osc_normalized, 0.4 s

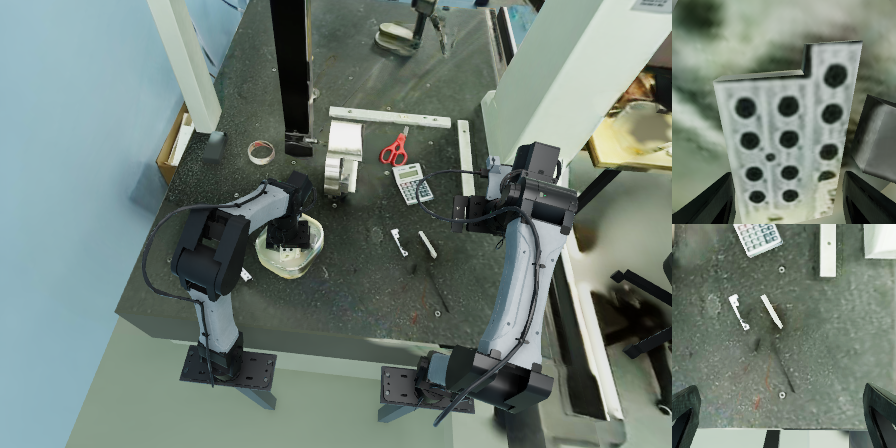R 278 -274 305, 46 2 -89, 1 -100 -2, 98. L 312 134 39, 1 -1 -100, 9 -100 1, 63. Camera -147 -13 932, 52 3 -85, 10 -99 2

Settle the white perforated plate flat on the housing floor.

[0.000, 0.000, 0.000, 0.000, 0.000, 0.000, -1.00, -0.009, 0.003, 0.067, -0.005, -0.042, 0.000, 0.21]
